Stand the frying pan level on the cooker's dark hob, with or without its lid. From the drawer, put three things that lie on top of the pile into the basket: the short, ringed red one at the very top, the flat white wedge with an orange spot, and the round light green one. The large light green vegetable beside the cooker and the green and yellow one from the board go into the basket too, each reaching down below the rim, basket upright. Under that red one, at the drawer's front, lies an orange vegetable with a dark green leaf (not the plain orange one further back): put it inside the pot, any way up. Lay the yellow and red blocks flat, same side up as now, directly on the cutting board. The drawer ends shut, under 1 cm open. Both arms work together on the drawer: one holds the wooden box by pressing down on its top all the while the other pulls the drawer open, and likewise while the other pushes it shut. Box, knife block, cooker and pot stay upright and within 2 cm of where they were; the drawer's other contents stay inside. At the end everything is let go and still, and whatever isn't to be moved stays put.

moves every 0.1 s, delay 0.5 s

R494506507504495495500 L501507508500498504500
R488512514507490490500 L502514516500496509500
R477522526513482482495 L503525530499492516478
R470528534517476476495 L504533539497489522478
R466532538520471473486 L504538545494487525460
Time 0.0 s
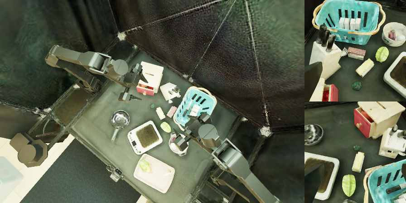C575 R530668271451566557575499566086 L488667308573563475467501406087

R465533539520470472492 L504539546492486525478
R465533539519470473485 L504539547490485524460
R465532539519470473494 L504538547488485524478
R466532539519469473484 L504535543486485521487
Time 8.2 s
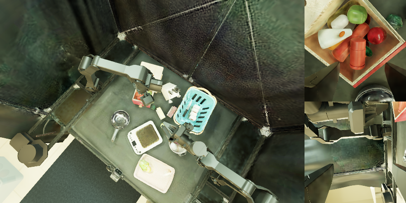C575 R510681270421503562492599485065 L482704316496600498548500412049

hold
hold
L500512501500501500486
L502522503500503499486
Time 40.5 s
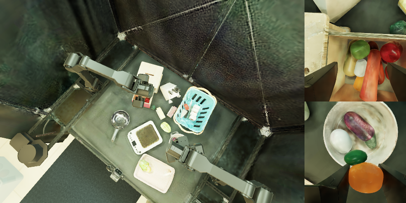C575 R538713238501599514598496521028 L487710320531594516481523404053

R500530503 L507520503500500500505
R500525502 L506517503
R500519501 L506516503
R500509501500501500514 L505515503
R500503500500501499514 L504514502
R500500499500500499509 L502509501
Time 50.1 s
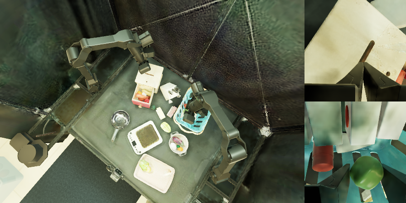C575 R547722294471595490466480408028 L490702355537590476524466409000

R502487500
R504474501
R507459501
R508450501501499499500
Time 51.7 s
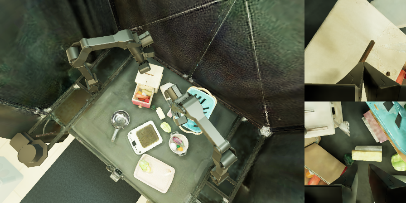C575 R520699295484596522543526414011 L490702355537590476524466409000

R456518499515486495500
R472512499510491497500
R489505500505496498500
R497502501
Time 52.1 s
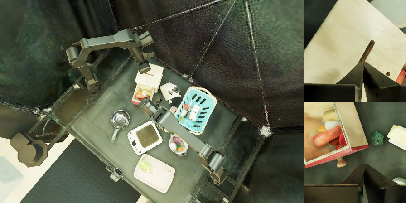C575 R493708295480587544577542452000 L490702355537590476524466409000

hold
hold
hold
hold
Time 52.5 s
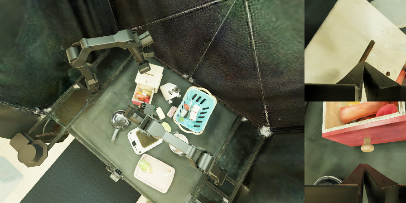C575 R477714294475579556587544477000 L490702355537590476524466409000

hold
R499507502 L503510501
R499515506 L507519500
R498522507500501500500 L506520500
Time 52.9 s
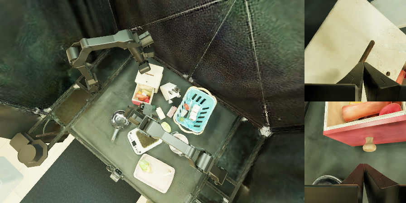C575 R477715294475579556587543478000 L490702355537590476524466409000

R499525509 L504515500
R499520507 L502511500
R499516505 L500511500
R500509503 L500506500
R500503501 L499504500
L500504500
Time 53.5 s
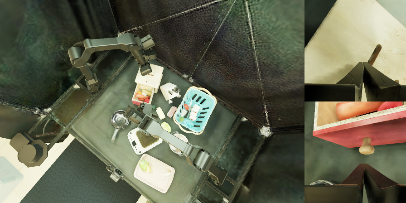C575 R477722297476579557587544477000 L492709355537590476524466409000

L500504500
L500503500
L500503500
L499504499
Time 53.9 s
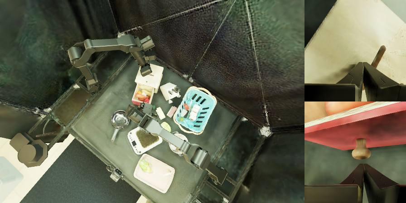C575 R477726298476579557587544477000 L492710355538589476523465409000

L499504499
L499504499
L499504500
R503499510500501501500 L500504500
R506499519 L500504500
R509498529501500502500 L500504500
R510498533 L499504499
R510498534501500503500 L499504499
R511497534501500503500 L500504500
R511497534501500503500 L499503500
R510498534 L499503500
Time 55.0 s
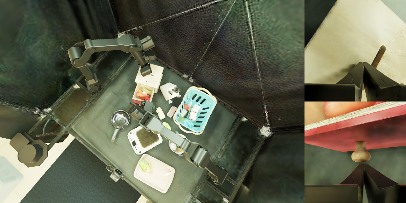C575 R478726303475579557586544476000 L492710355538589476523465409000

R508498527501500502500 L500504500
R506498520 L500504500
R503499510 L500504500
R501499504 L499504499
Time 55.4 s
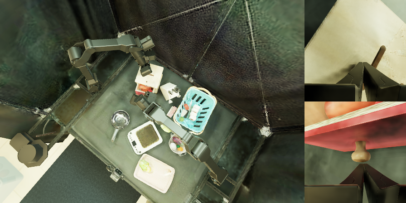C575 R482726318472577557585548477000 L492710355538589476523465409000

L499504500
R500499500 L500504500
R499490492 L498493500
R499482485 L496482501
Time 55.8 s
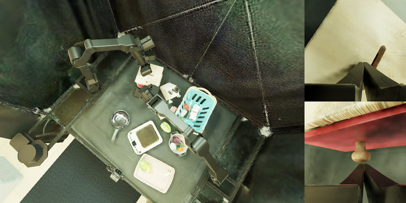C575 R485726326471576558584550477000 L492710355538589476523465409000

R500478478502493493500 L496478502
R501479476503485486500 L497479502
R506488478503475476514 L498488501
R507494481504469471508 L499495500
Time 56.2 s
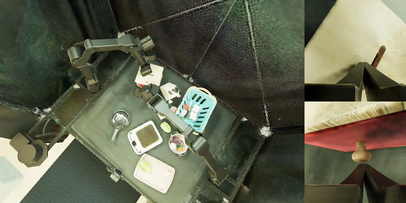C575 R485725326471576557584549477000 L492710355537589475524465409000

R509499481503465470523
R510501480502464471512
R512502480501463472531
R513502480501462473515
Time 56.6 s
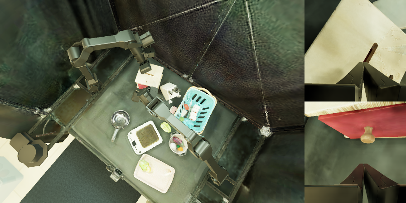C575 R485717317473580554594535495001 L490702356537590476524466409000

R515502480500461475527
R517503481499461476515
R519504482497460477526
R521504482496460477515
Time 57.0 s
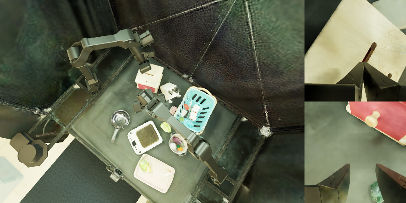C575 R490717309481588544589497545034 L490702356537590476524466409000

R524503483495460479515
R524504484493459480500
R524504486492462484500
R523504487492465486500
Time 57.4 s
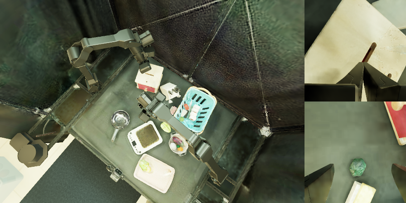C575 R496718302488593535554477581067 L490702356537590476524466409000

R517503491494475491500
R511502494496482494500
R505500497498492498500
R502500499
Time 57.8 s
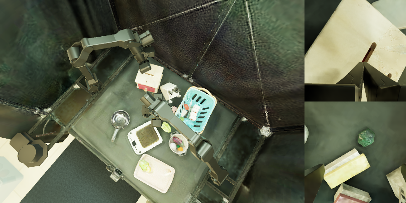C575 R505719296498598522495478597086 L490702356537590476524466409000

hold
hold
hold
R500511502
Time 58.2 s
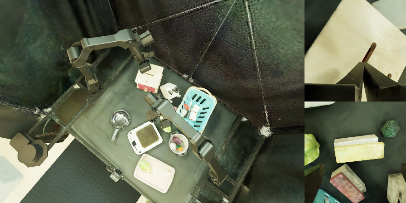C575 R511720293503599514462488592086 L490702356537590476524466409000

R500523504500501500500
R500529505
R501528504
R500523504
R501521504
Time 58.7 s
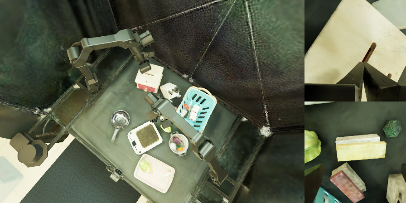C575 R511720293503599514461489591086 L490702356537590476524466409000

R500512502500500500477
R501504501500500500477
R500500500500500500488
R500500500500500500490
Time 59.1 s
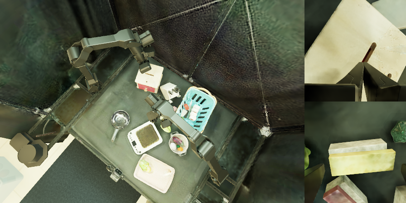C575 R512732295503599513462489592086 L490702356537590476524466409000

R500499501500500500490
R500500500500500500490
R500487498 L504499488505504498500
R499475496 L509497477509509496500
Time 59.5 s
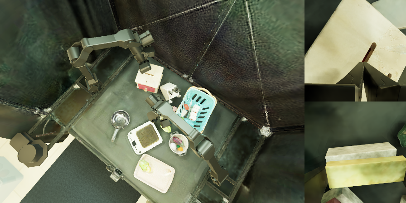C575 R512735295503599513462489592073 L490702356537590476524466409000

R497466487500494499490 L515498457515515492514
R496465478500488498490 L519498445519519489511
R494473460499477497490 L523501437520518485534
R494481447499469497490 L523503437518516483519
R494489435499463497490 L523511437514512481539
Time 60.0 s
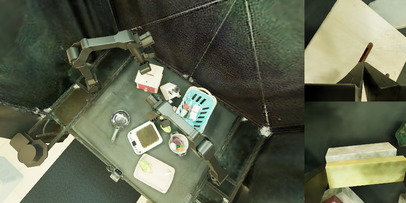C575 R512730295503599513461489592073 L492702351538590479517471406000

R496493431499460497490 L524515438511509479522
R497496430499459497490 L524525443504503477537
R496498429499457497490 L523533446499499475520
R497501429500455497490 L521542460492494476514
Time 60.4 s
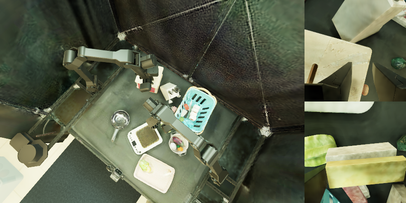C575 R510719280503599513437492577073 L501702327551586491490495401039

R498502429500454498490 L519546471487492477500
R498506430500453498490 L514536485488493484500
R497507430500451498490 L508526491491496490500
R495513435501450498490 L504511497496498495500
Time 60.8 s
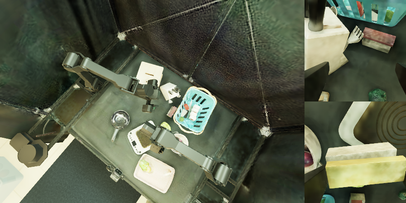C575 R508716256499599511408495538073 L509710306571570493483508402080

R494516439501451498490 L501504499
R495519456501461498490
R496521470501470499490
R498522486500485499490
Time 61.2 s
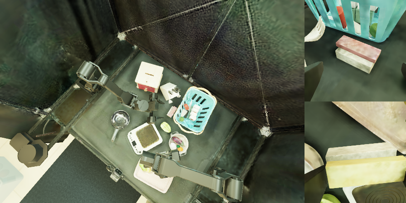C575 R508718228496600508403498474073 L516726296588547492492498400085

R498522494500493500490
R499520499
R500518500
R500510500
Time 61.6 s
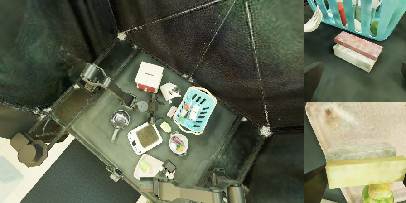C575 R506724206494600505436500423073 L516728295589544493494496400085

R500504500
hold
R501502500
R501502500
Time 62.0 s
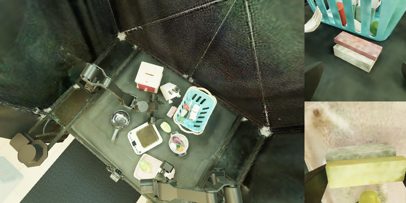C575 R505732204493600504444500417073 L516728295589544493494496400085

R501502500
R501502500
R501502500
R501502500
R501502500500500499514
R501502500500500499513
R501502500500500499510
hold
R501489500
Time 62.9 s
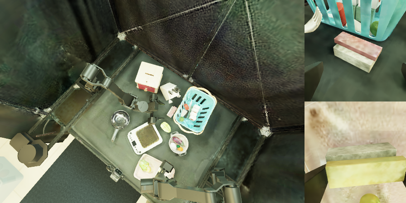C575 R505733204493600504444499417073 L516728295589544493494496400085

R501478500
R499468500503500505500
R498465500506500510500
R493475502510501520488
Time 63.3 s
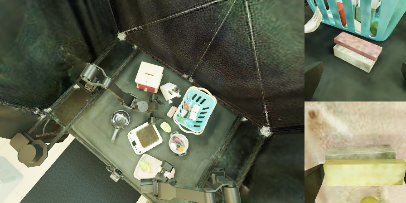C575 R506734204494600504445499417084 L516728295589544493494496400085

R491486503512502526488
R489492504511503528489
R488491504509504527500
R492494504506504519495
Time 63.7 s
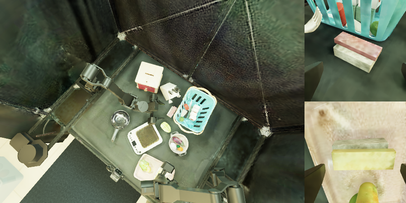C575 R506725204490599506445499416084 L516728295589544493494496400085

R495495503504504513500
R497496501501502506500
hold
hold
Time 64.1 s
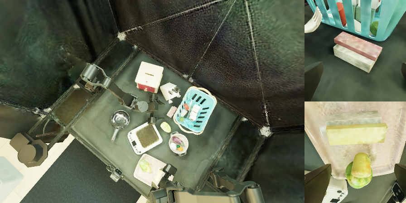C575 R502719205458588521445493417066 L516728295589544493494496400085

hold
hold
hold
hold
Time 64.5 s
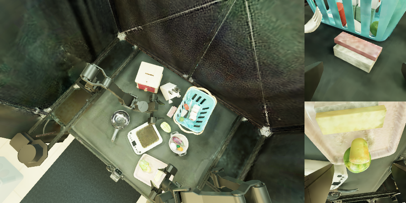C575 R500718205445580526443488419064 L516728295589544493494496400085

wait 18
R494507503500500500487 L511505501
R488512506500500501487 L523509501500500498500
R486517507 L528511501
R486518507501501500505 L526511500
R487519507 L522509499
R487517507 L519508499
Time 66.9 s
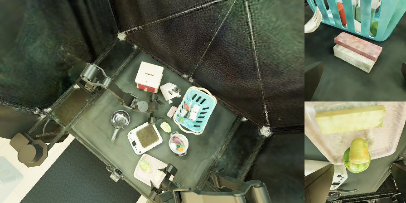C575 R500718206445580526443487419060 L517728295589544493494496400085

R490514506 L511505499500500500477
R491511504 L504502499500500500477
R496507502500499500468 L500500500500500500487
R499503501500500500468 L500501500500500500490
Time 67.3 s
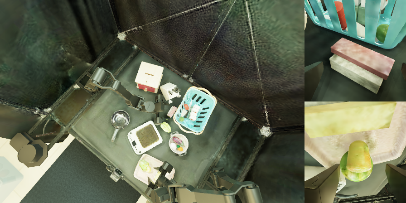C575 R494726208445579527442487419051 L528733295590543493494496400085

R500501500500500499481 L500501500500500500490
R500500500500500500492 L500500500500500500490
R500500500500500500493 L489496501
R500501500500500500493 L478491501
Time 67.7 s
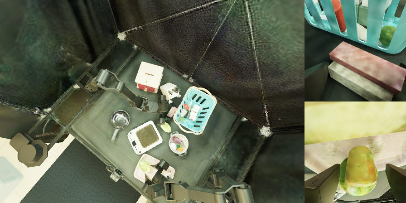C575 R491730210445579527442487419044 L531734295590543493494496400073

R507491497 L471485498500502500490
R513482493 L468482494499505500490
R521472496496504500490 L469479481499511500490
R525467500493508501490 L471478470500516501490
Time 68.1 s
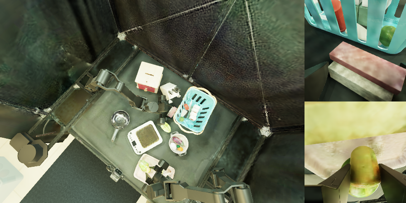C575 R491730210445579527443488419027 L530734295590543493494496400073

R530460516487518503490 L472479454501521501490
R534457528482525505490 L473479444501523500490
R535459540481532506490 L475484437501523499490
R534462543482533505490 L478488435501522499490
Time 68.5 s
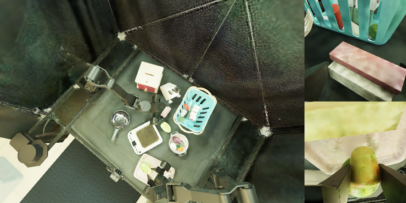C575 R494726209446580526442487419027 L519728293589543488489496401073

R533465547483535506490 L481492434501522499490
R533467550483537506490 L483496434501521499490
R533471552484539507504 L483498433500520499490
R533473552484541508500 L483499433500519499490
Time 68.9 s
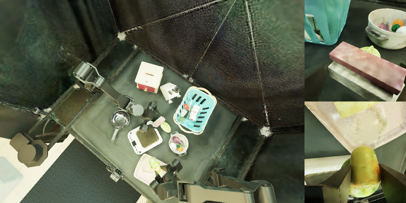C575 R506710216449582526424471442026 L508720274582544464461496408073

R533478554484542510490 L484501433500519499490
R531482555484542511490 L485503433501519499490
R531489556484542512490 L486507434500519499490
R531493555485542513490 L486509435500519498490
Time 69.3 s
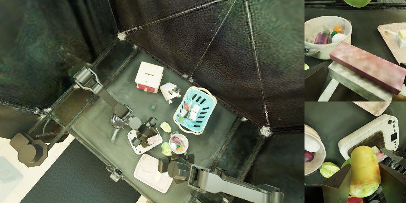C575 R520694238459586531410456502026 L499717244566544439433497426073

R531500557485542514504 L490515452500515498490
R531504557484542515500 L494518468500512498490
R530510557484540517490 L498520485500506499490
R530512558485539517490 L500519494
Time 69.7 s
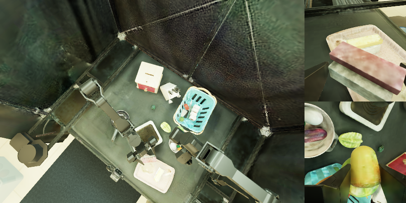C575 R533687261466587535437452560026 L493719217548544424416498446073

R528516555485536517490 L500518499
R527516553486533517490 L500517500
R524517546488528516504 L500510500
R521516541489525514500 L500503499
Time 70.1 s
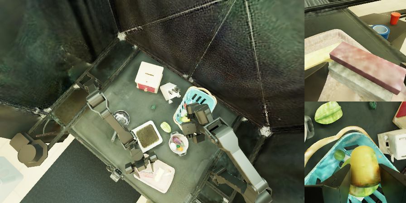C575 R544688281470589535485460590026 L490726203536543417408499460073

R515512530492518510490
R511508521495512507490
R504503510498505504490
R501501504
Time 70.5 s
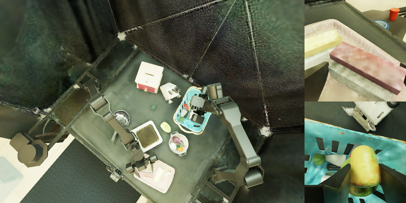C575 R556696304466588532543484589026 L490733202535543417408500461073

R499500500500500500504
hold
R500500500500500500490
hold
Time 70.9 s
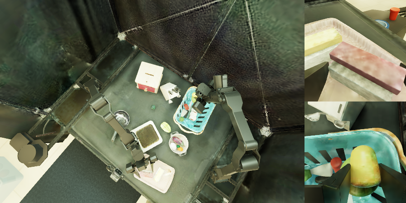C575 R560700313464588531560496580026 L490733202535543417408500461073

hold
R499509502 L500500500500500500514
R497518504500501500504 L500499500500500500514
R496526506 L500500500500500500511
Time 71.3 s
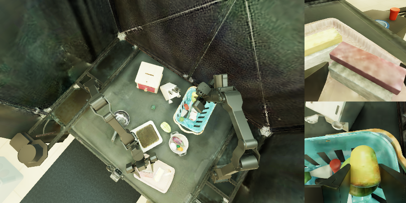C575 R560700313463587531561497579026 L490733202535543417408500461073

R495528506500500500490
R496523505 L498491506
R496518503 L495482512
R498509502500500500514 L495471523502500501500
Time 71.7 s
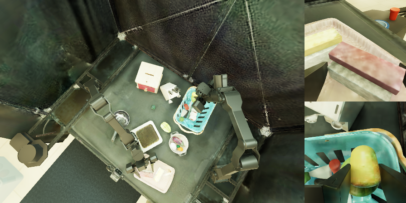C575 R560702314463587532561497579026 L490733202535543417408500461082

R500503501500500500514 L496467533505499502500
R500500500500500500510 L507476547509496504500
L516486556511494506500
R503488498 L522496562511492507494
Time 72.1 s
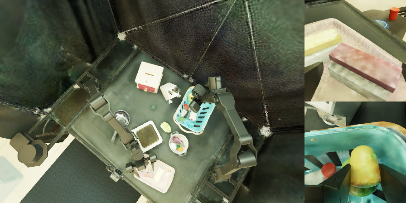C575 R558712316463587532561497579026 L489729204535543417408500461085

R505476495 L523498562510491507494
R505462489500507501500 L524499561509490506494
R505456484500514503500 L524501560508490507500
R494463470501528509505 L525503560507489507495
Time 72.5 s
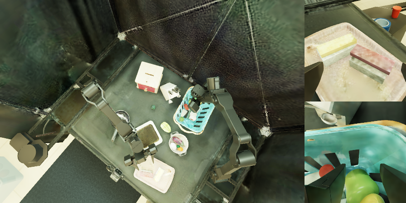C575 R558713316463587532561497579038 L490720218536551422409499458085

R483472457502538514505 L525504560507489508500
R473481447502537520508 L524504557506489508500
R469482444503532523506 L522505553505490508500
R464486443502525527509 L516503537503493505500
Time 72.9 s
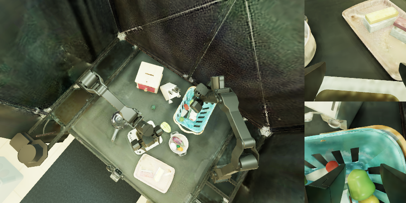C575 R560703313464587534565497576038 L500719243540564435416498446076

R462488445501522529505 L511502524502495503500
R457493448498517532509 L504502509
R453496449496514534505 L501500503
R449501455492511538506
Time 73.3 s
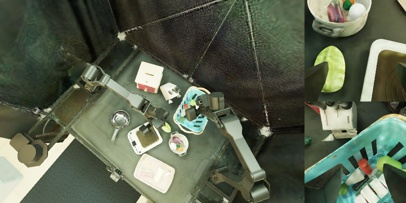C575 R550691292467578554593515534049 L511720270542575449427494432074

R445504459489510540500
R444507468486510539500
R444508473485509537500
R459508483487507527500
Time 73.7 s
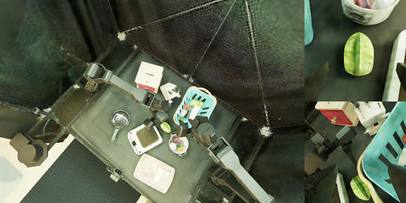C575 R533688271454562563584553509060 L513721276541577452430493428074

R473506490491504517500
R488503497496502507500
R496501499
hold
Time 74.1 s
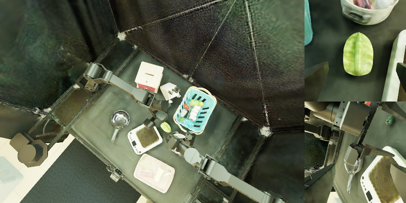C575 R514690258437546563551585489061 L513721276541577452430493429074

hold
hold
hold
L506510495500499500487
